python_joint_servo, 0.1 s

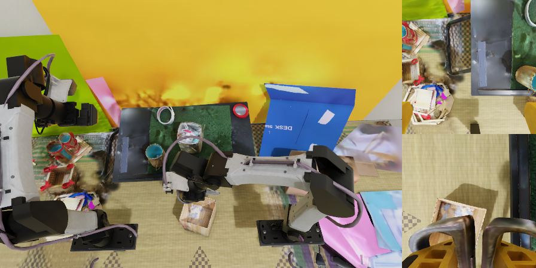R joints 70 90 62 -38 0 -20, 121 29 279, 12 37 -92, 99 -3 12, 26. L joints 12 77 97 -85 7 10, 273 348 482, 44 -3 -90, 0 -100 3, 94. Camera -153 -20 1021, 56 0 -83, -2 -100 -1
right.servo_j([1.219, 1.579, 1.076, -0.667, -0.006, -0.343])
right.gripper.move(0.026)
left.servo_j([0.207, 1.351, 1.693, -1.477, 0.125, 0.181])
left.gripper.move(0.094)

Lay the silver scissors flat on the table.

right.servo_j([1.134, 1.550, 1.171, -0.837, 0.049, -0.625])
right.gripper.move(0.000)
